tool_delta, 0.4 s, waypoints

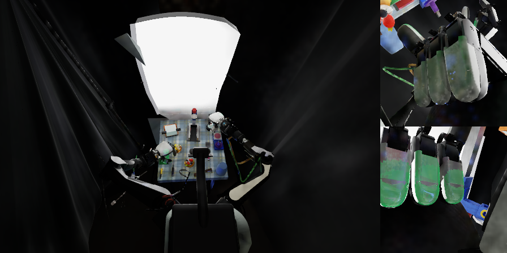R 154 1133 736, -68 73 -9, 25 12 -96, 39, tips 49 109 69, 59 52 81, 27 85 -5, 45 78 -12, 57 80 -32. L -121 1148 491, 69 66 -32, 59 -24 77, 31, tips 37 -101 73, 40 -48 80, 18 -76 6, 34 -76 -8, 48 -75 -21. Camera 1256, 0 84 55, 100 0 0

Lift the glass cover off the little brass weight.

R530446482514522536496t500501500i500499500 L498478514526523530497t500500500i500500500
